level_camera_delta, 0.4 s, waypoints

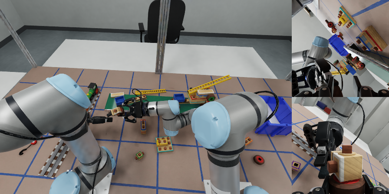R -138 678 509, -95 27 12, -6 -58 81, 51. L -191 719 477, 98 14 11, -18 74 65, 34. Camera 897, 1 74 67, 100 -1 0

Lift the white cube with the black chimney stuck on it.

R531502491474533482460 L497500506502494506499
